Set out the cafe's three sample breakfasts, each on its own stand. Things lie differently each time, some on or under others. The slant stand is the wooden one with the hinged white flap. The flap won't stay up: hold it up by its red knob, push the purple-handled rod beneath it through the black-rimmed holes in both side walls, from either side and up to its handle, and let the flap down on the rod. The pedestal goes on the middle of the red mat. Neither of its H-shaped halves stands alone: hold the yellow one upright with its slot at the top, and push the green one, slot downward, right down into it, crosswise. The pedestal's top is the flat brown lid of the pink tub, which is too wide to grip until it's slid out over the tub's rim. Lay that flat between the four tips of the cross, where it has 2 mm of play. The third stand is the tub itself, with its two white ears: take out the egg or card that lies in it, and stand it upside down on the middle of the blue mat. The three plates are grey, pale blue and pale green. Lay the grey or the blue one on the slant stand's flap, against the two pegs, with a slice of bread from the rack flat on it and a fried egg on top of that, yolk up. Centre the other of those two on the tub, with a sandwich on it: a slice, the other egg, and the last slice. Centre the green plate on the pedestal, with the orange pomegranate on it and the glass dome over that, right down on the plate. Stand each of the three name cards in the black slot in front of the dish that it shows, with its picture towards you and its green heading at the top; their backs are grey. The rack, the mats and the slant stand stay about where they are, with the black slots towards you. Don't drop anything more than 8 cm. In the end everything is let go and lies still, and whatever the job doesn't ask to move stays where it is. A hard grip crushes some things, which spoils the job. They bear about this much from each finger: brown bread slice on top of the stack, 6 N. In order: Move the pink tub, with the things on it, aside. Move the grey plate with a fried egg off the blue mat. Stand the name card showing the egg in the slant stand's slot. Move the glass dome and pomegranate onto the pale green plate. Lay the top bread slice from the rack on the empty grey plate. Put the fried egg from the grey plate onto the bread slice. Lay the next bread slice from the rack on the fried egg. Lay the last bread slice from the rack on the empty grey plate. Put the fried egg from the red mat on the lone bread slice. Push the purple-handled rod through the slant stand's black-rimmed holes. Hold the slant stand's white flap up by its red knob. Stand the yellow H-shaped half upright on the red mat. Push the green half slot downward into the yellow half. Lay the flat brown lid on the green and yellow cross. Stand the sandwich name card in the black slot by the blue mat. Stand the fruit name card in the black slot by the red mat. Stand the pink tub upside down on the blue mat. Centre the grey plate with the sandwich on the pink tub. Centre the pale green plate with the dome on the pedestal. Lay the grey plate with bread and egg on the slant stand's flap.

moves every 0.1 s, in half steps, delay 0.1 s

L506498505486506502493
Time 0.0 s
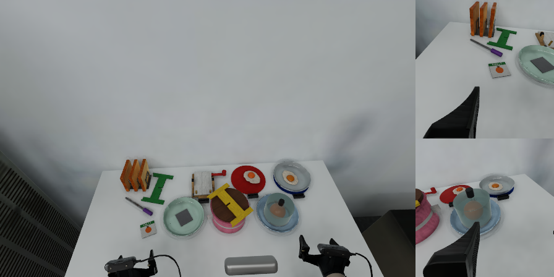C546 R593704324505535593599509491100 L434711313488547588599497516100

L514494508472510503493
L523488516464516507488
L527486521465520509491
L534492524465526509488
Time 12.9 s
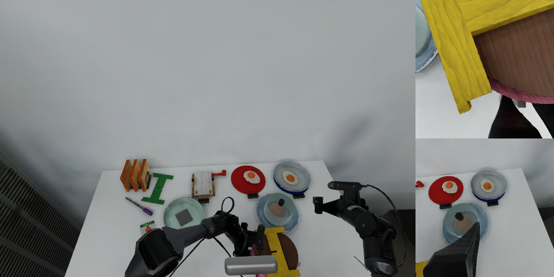C546 R604676347506570571600499493100 L536727320541591490475500403034

hold
R489478517501492496473 L493486502
R480454535501484488473 L486472505
R474440546502480484486 L481460505502498501500
R468454554496478482480 L474448510502492501509
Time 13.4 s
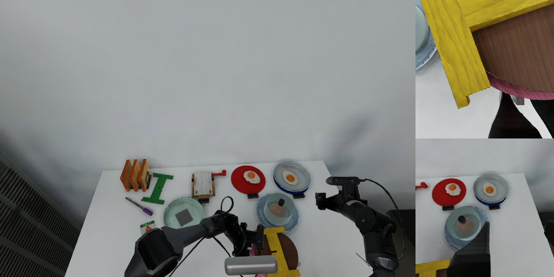C546 R602671350504569573600496499074 L535726320540591489475499403034

R464474563489478479481 L471444515502486501509
R466488560488480480491 L471448515499484502505
R466504563484484478481 L471462518498478503506
R465512564483484476481 L470474519498474503506
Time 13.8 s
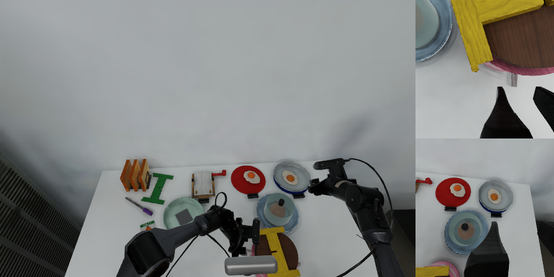C546 R596667361502572569598486512051 L531719322540591491482498402044

R465516564483486476491 L470480522498472503500
R468530561483490476490 L468484521496470505505
R469540559483492474491 L470486522496468505505
R469544559483494474495 L470486522498468503500
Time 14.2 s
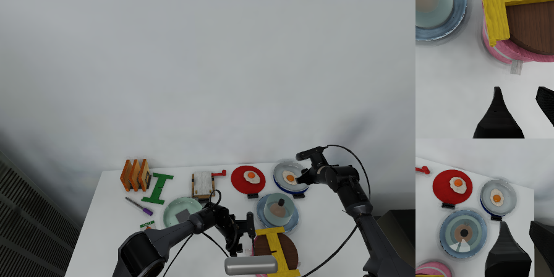C546 R590671372505579561595476522031 L527718324539592494497495400051

R473550557483496474493 L468488521496468502500
R475556554483496474493 L468488521496468502500
R477560553483496474500 L470488522498468503500
R484538533489498481500 L481488518500478503500
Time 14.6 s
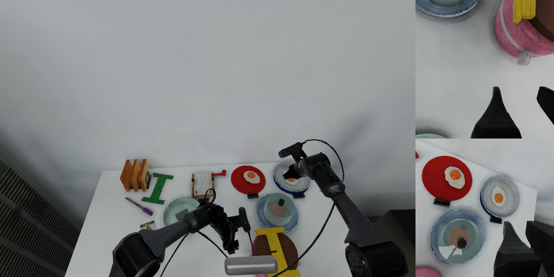C546 R585681382514584552590467529023 L521717327537593497515490402052

R488542529491500483500 L480488520500478503506
R488550531490500480500 L476490522499476502506
R486564537487498477500 L472490523499470502500
R489546524491498483500 L478490518499478502500
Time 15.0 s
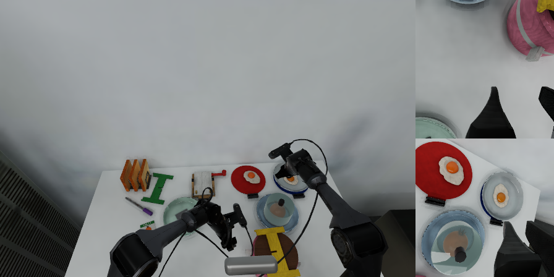C546 R582690388522586546586461533023 L518717329535594499528489405058

R491548521491500483500 L478490518500478503505
R492554524491500483500 L477490520500476503505
R491568528488500480500 L473490522499470502500
R494550518491498485500 L478490518502478501500
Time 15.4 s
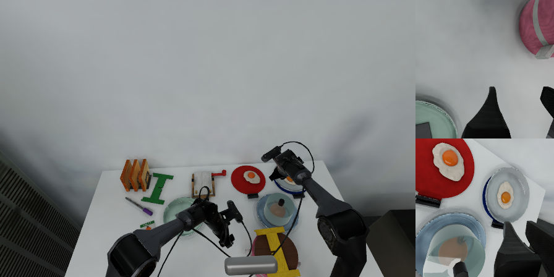C546 R580700392529587540582456536023 L514718331533594501540487409062

R495550516491498485500 L478490518500478503500
R495554516491500485500 L477490523500476503500
R494570521488500483500 L473490525499470502500
R496550512491500485500 L480490520502478501500
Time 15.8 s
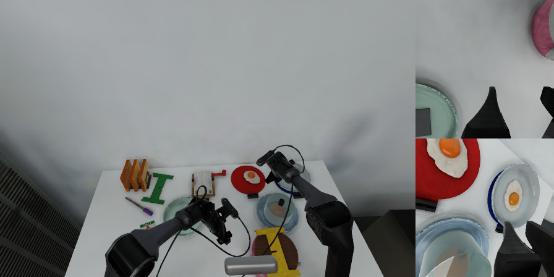C546 R579711396535588534579453540023 L511718334531595503552486416062

R497552510491500488500 L478490518500478503506
R499556512491500488500 L475490519500476503506
R497570513488500486500 L470492522498470503500
R499552507491498488500 L476490517500478503500
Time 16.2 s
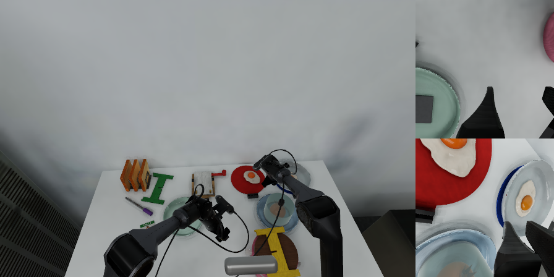C546 R579723398539588528576452544023 L507718336529596505563486424068

R499522502496498492500 L471492521498472503506
L465494526496466505506
R498488503 L457494530496456505500
R499488502 L454496533495454506500
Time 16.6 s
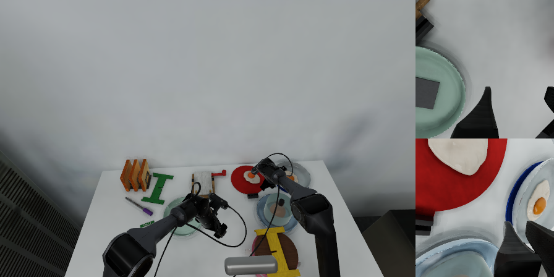C546 R579729398542588524575452546023 L503718339525597507575485436073

R499488502 L454496533495454506505
R499490502 L453498534495454506505
R500492500 L454498536495452506500
R500494500 L456500537495452506500
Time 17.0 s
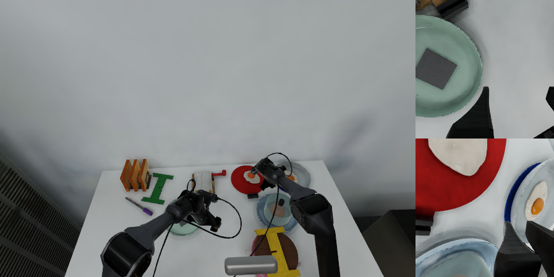C546 R579728398543587525574450546023 L495719343520598508590485458077

R500496500 L456504537494452508500
L454504536494454508500
L454504536494454508500
L453504537494454508500
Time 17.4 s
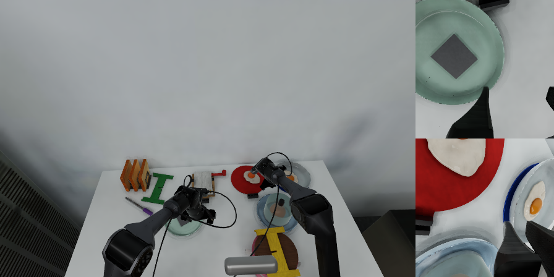C546 R579728398543587526574450546023 L489720348514599508598487484078

L453506537494452508500
L452506536494452508500
L453508534494452508500
L453510534494454508500
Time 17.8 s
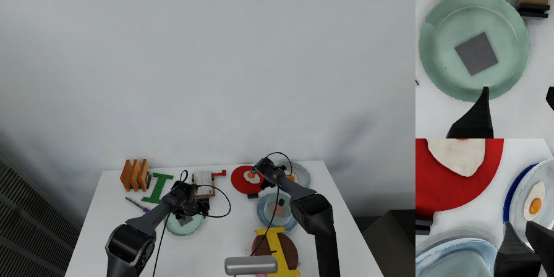C546 R579727398543587526574450546023 L481722353508599506599491510078

L454510533495456506500
L458508531497460508500
L466506527498468506500
L473506522498474506500
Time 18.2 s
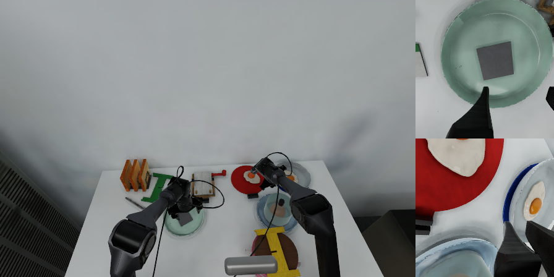C546 R579727398543587526574450546023 L475725356504600503594495534078

L477506520499480504500
L479504517499482504500
L482504516499484504500
L482504516499486504500
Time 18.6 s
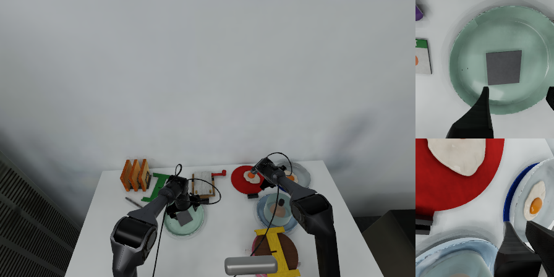C546 R579728398543587525574450546023 L472727358502600501590497544078

L482504516501486506500
L483502515502488504500
L489498511502492504500
L491494511
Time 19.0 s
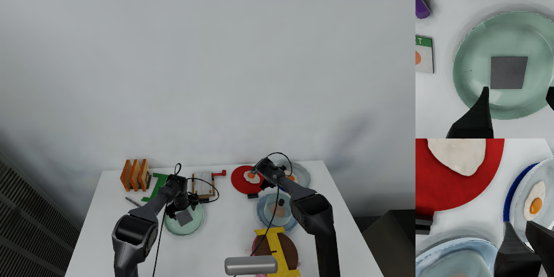C546 R579728398543587525574450546023 L470728359501600500586499550078

L495494509
L494494508
L494494508
L495496506
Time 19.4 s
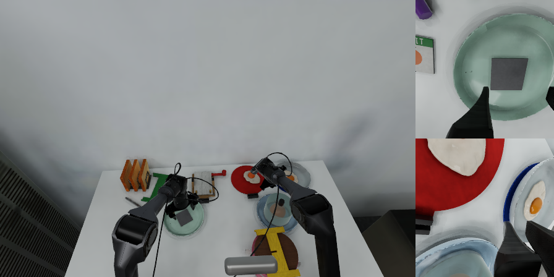C546 R579728398543587525574450546023 L470728360500600500586500551078

L496498505
hold
hold
hold
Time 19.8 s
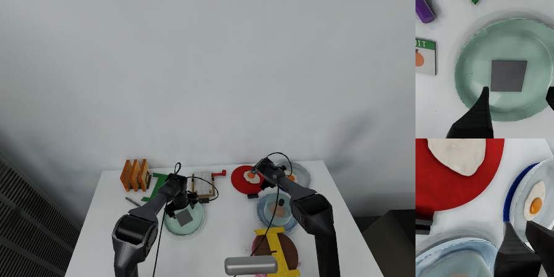C546 R579728398543587525574450546023 L469728361499600501586500552078

hold
R509514507
R519526512501502498500
R523534516
R526540515
R526538513
R521532512
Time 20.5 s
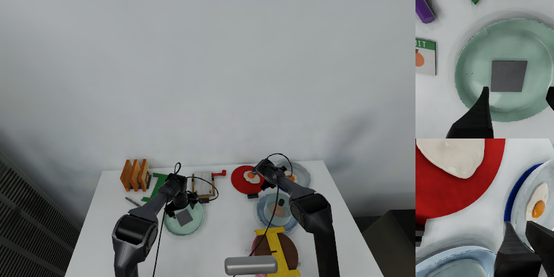C546 R580731400544586526573449545023 L469728361499600501586500552078

R518528509
R515522507
R515522507
R515524507
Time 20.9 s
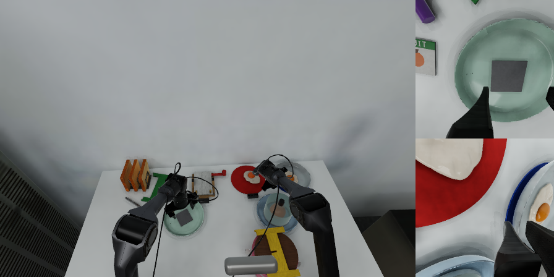C546 R582734401544586526573449545023 L469728361499600501586500552078

R515526507
R513522505
R512516504
R510512503
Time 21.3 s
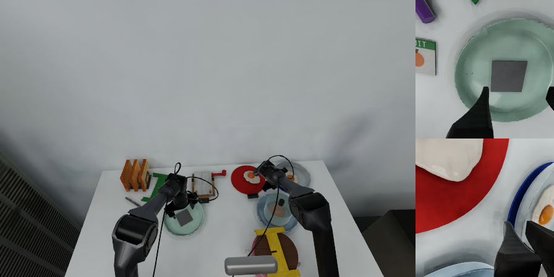C546 R583736402544586526573449545023 L469728361499600501586500552078

R510512503
R510510503
R510510503
R507508501
R503504502
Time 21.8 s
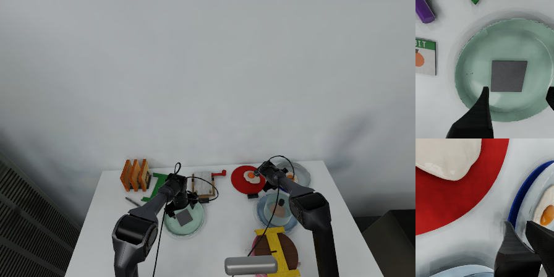C546 R584737402544586525573449545023 L469728361499600501586500552078

hold
hold
hold
R499498502503500500478
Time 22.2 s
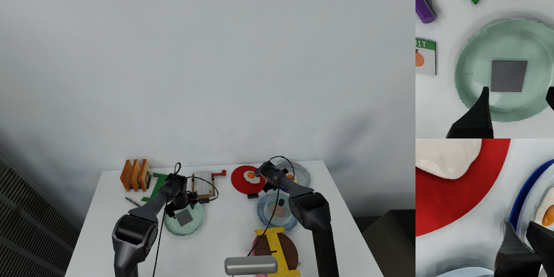C546 R584738402544586525573449545023 L469728361499600501586500552078

R500498503503500500478
R499498502502500501492
R498500499500498500495
R498500499500498500495
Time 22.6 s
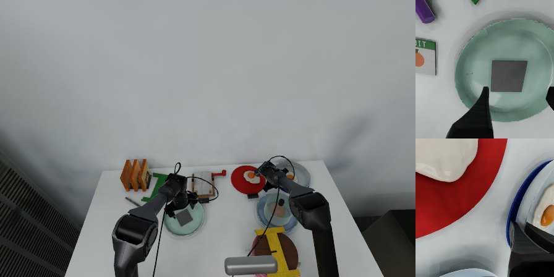C546 R584737402544586526574449544006 L469728361499600501586500552078

R498500499500498500495
R498488496
R498476496
R498450496
R497426498
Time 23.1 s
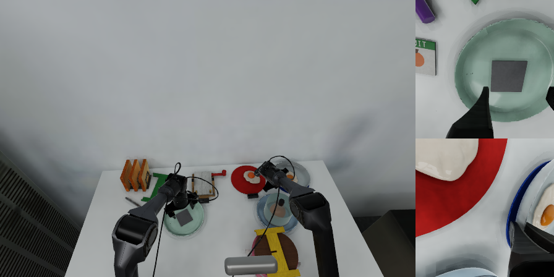C546 R584737402544586526573449545006 L469728361499600501586500552078

R498434499
R499454502
R497476500
R498486499
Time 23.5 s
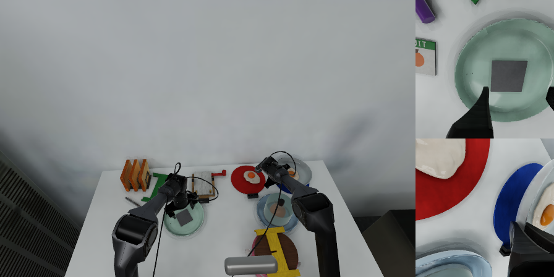C546 R584730402544586527573449545006 L469728361499600501586500552078

R498486499
R498486499
R497486500
R497488500
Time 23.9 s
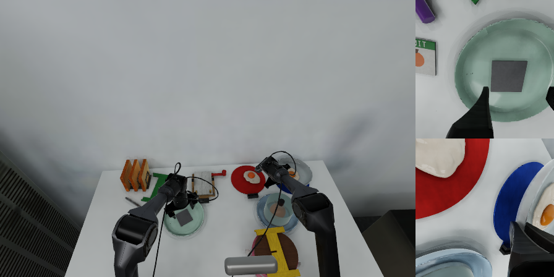C546 R584729402544586526573449545006 L469728361499600501586500552078

R497492500
hold
hold
hold
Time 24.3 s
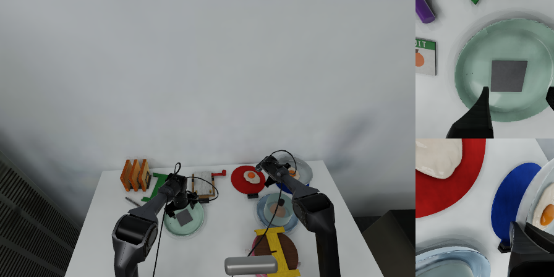C546 R584728402544586527574449544006 L469728361499600501586500552078

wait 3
R486476489499496502495
R471450475499492502495
R455438460500486500495
R447442451500484500495
R442458444498484499495
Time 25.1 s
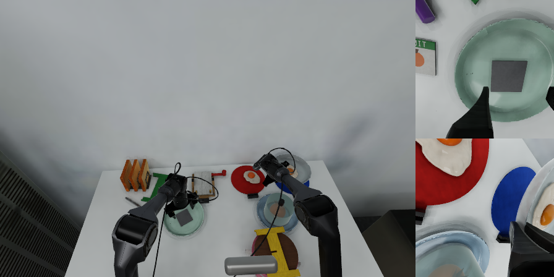C546 R579719399542586530572449547006 L469728361499600501586500552078

R442468444497484500495
R459482458497488500495
R459488458498486499495
R454488451498486499495
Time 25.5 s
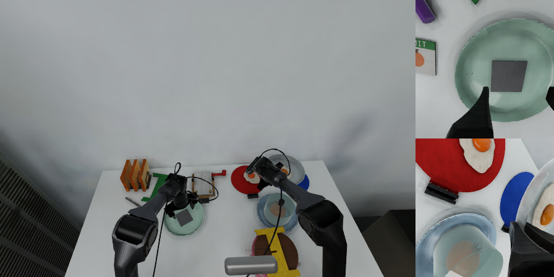C546 R570713391538586533567449554006 L469728361499600501586500552078

R462494460498488499495
R457494461500486497495
R452494455500486497495
R463498463500490497495
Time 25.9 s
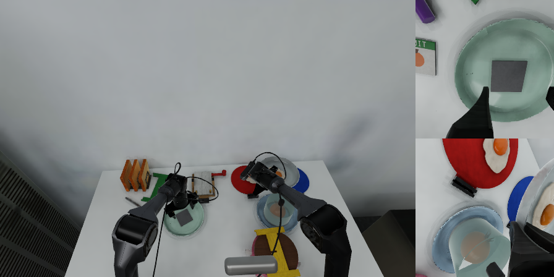C546 R562710384535586536562450560006 L469728361499600501586500552078

R458498460501488498495
R454500454501486498495
R466502463501490498495
R457504461501488498495
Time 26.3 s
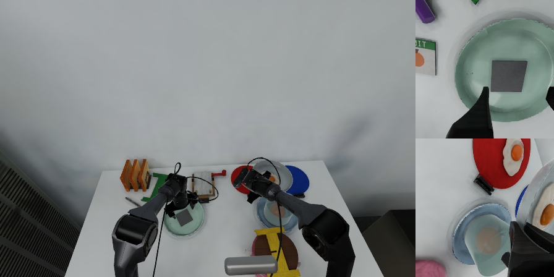C546 R553709377532587538557450565006 L469728361499600501586500552078

R452506457501486498495
R463506466501488498495
R457508464501486498495
R454510459502486497495
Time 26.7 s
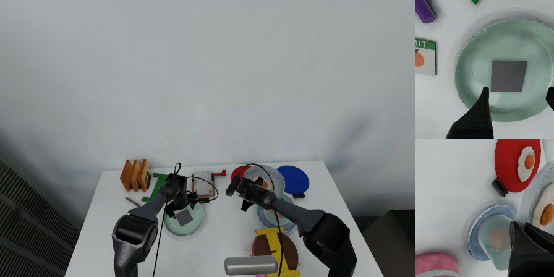C546 R546710370529587540552450569006 L469728361499600501586500552078

R463510466502488497495
R458514462501486498495
R452518460501486498495
R461516469503488500495
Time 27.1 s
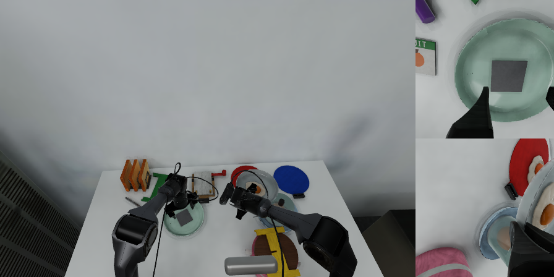C546 R538711363527587542547450573006 L469728361499600501586500552078

R456522466503486500495
R451528462503486500495
R462524470502488497495
R456534468502488497495
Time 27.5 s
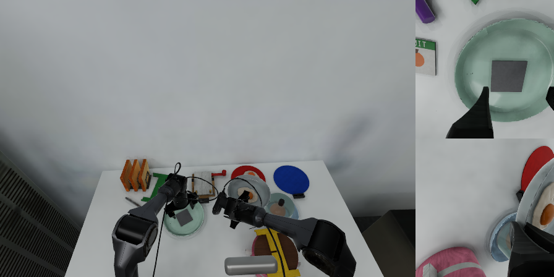C546 R530713356523587545541450576006 L469728361499600501586500552078

R454546464502486497495
R464542472500488497495
R462550470500488497495
R462556470501488498495
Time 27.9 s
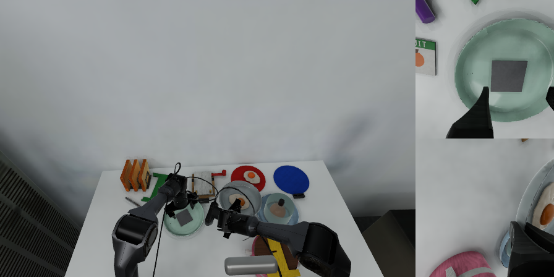C546 R523717350519586547536450579006 L469728361499600501586500552078

R471550475501490498495
R476556479501492498495
R480556484502492497495
R481556485501494496495
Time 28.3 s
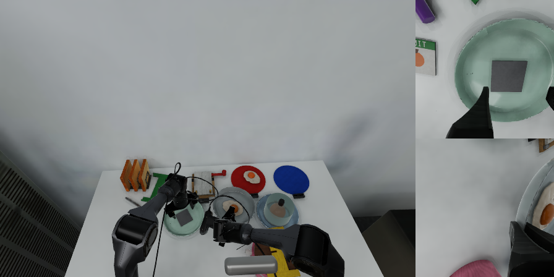C546 R517724346516586548532450580006 L469728361499600501586500552078

R487546490501494496495
R495542496
R500538500
R503538500
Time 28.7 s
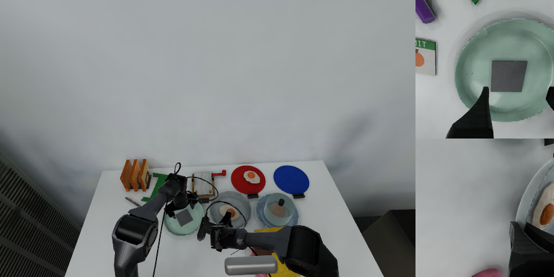C546 R515729344515586548530449581006 L469728361499600501586500552078

R503536500
R503534500
R503528500
R504528501
